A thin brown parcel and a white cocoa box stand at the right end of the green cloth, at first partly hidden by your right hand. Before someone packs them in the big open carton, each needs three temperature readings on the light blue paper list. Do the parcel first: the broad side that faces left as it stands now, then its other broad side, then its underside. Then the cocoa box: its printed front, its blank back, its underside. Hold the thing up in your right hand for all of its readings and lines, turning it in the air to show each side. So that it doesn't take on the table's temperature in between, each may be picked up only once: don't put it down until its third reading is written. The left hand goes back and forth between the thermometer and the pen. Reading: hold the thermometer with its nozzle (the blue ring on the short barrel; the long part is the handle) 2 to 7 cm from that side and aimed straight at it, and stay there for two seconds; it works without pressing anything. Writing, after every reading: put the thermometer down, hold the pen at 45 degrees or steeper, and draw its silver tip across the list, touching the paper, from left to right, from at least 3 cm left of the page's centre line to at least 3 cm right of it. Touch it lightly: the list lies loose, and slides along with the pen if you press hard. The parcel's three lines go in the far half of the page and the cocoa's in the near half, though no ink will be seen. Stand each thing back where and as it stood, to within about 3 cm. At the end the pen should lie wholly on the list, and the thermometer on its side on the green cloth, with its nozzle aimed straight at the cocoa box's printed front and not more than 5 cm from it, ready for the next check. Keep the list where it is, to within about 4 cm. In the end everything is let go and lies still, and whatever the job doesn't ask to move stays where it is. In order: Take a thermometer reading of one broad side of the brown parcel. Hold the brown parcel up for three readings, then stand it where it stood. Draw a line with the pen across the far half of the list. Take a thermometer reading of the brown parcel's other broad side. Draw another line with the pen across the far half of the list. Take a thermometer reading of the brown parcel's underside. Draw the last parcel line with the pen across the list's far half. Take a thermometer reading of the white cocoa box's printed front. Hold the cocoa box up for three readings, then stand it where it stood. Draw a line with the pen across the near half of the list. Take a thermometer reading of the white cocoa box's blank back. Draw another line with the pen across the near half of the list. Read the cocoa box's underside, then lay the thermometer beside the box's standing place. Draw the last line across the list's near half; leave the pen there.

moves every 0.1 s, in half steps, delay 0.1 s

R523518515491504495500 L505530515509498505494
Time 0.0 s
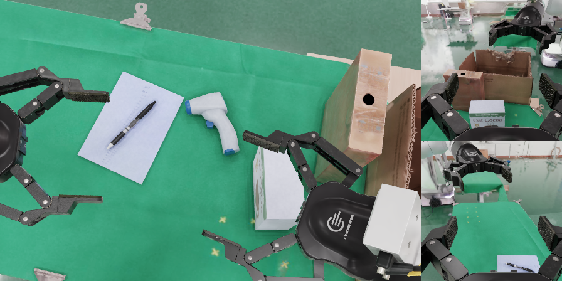C572 R503608271410513541541497591100e589606183 L481608279599516499498505400099e365602232

R545536529482506491500 L512558530515494508494
R572554547469514482500 L519592544522492514491
R588562557460520477500 L524608549531492518494
R599562563457526472500 L526618549531492523491
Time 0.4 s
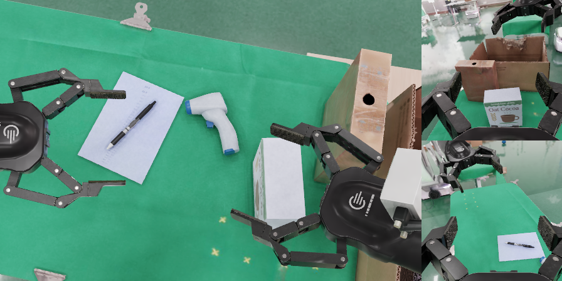C572 R513618278414528543547510587100e591600188 L484622287597523506501520402091e368606232

R599562563453530472500e517418543 L525618548532494525493
R597558562455534471500e510418544 L527618547534498528490
R598556564457538470500 L530618543533502531493
R592554562461540470495 L530616539535508536491
